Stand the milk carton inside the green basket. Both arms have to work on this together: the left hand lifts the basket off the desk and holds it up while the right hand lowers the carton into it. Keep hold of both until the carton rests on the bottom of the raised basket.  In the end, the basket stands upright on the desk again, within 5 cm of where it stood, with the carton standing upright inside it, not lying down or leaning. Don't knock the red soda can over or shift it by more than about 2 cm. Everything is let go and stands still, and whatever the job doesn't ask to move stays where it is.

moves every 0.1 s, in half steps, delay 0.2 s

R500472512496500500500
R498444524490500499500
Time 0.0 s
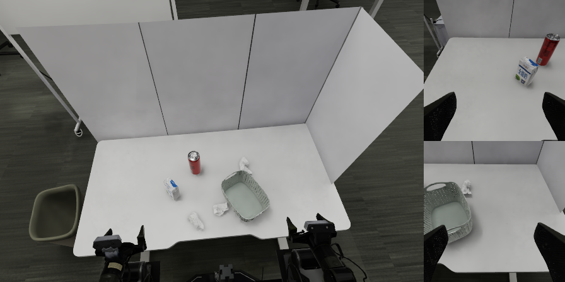C556 R576710311490548587599499512100 L425705299493549587600498509099

R496412553486500499500
R496398576483498498500
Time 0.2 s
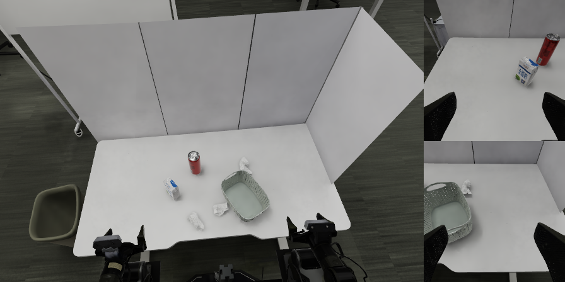C556 R576708311490549587599499512100 L425705299493549587600498509099

R493400603483500498500
R491408621483500498500
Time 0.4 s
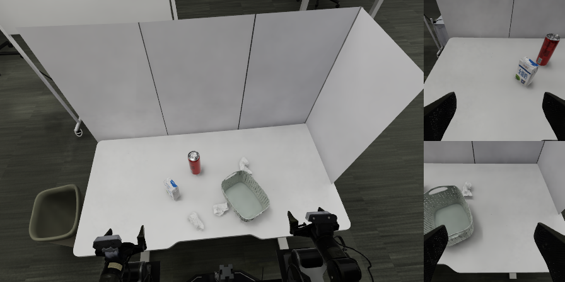C556 R576701315489554584599500513100 L425705299493549587600498509099

R466428626484492500500
R439446623484482500500
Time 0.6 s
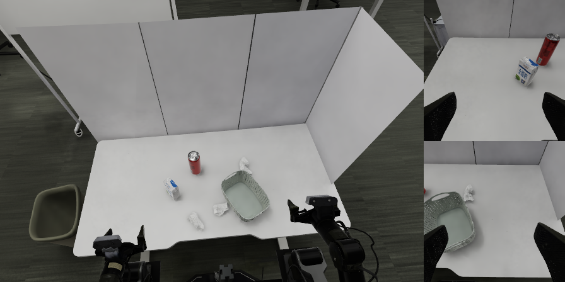C556 R575693323489559580599500514100 L425705299493549587600498509099

R400464599488472503500
R377474578490468503500
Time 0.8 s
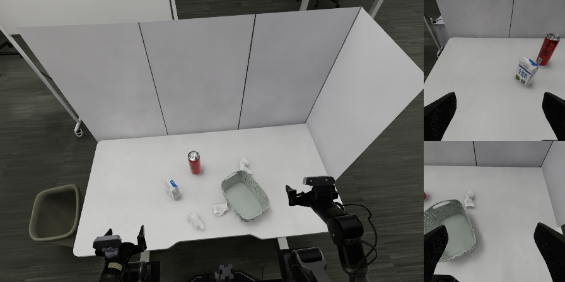C556 R572687333487563576599501517100 L425705299493549587600498509099

R363482554493468504494
R356488539495468503494
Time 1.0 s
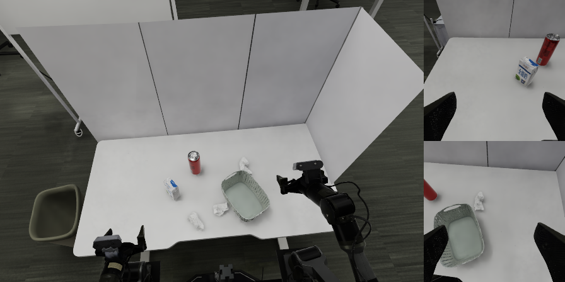C556 R563684341479566572597503526100 L425705299493549587600498509099

R354496538496472500494
R354502543495476499500
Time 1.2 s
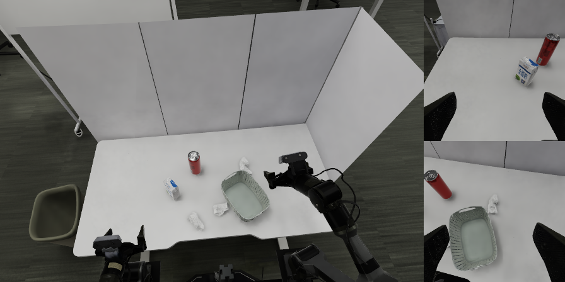C556 R552683345471568567593504535096 L425705299493549587600498509099

R355512549495480496495
R355526554494482494500
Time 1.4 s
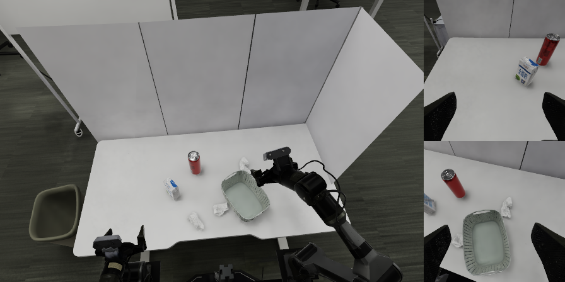C556 R539684347466570563590505543092 L425705299493549587600498509099

R358532545494484494494
R357540541494486494500
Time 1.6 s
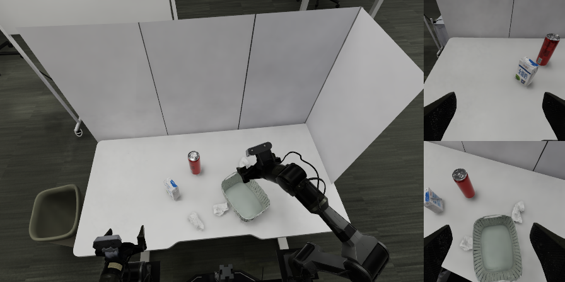C556 R527686351463573558587505549089 L425705299493549587600498509099

R357550529497486495495
R358556522497488495500
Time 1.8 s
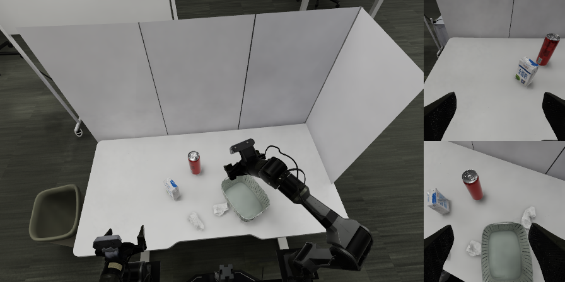C556 R515689354462575554585504553085 L425705299493549587600498509099

R362564513497488495494
R365568506499488494495
